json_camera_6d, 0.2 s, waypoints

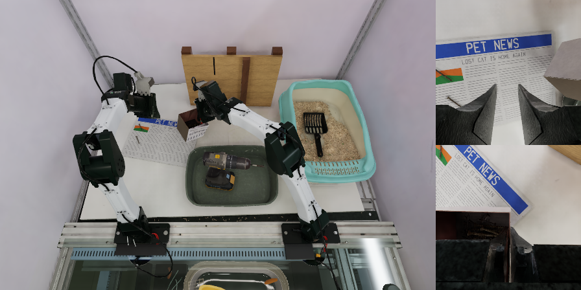R -79 -118 1037, -54 -10 83, 80 -36 48, 3. L -264 -128 1024, 38 -9 92, 92 13 -37, 28. Camera 949, -3 -51 -86
{"right": {"position": [-0.079, -0.118, 1.037], "rotation": [-0.249, -0.928, -0.278, 0.804, -0.358, 0.476], "gripper": 0.003}, "left": {"position": [-0.264, -0.128, 1.024], "rotation": [0.086, -0.988, -0.128, 0.920, 0.129, -0.371], "gripper": 0.028}}

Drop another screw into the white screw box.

{"right": {"position": [-0.077, -0.118, 1.037], "rotation": [-0.242, -0.931, -0.274, 0.806, -0.350, 0.478], "gripper": 0.000}, "left": {"position": [-0.322, -0.124, 1.070], "rotation": [-0.173, -0.978, -0.118, 0.984, -0.167, -0.065], "gripper": 0.028}}
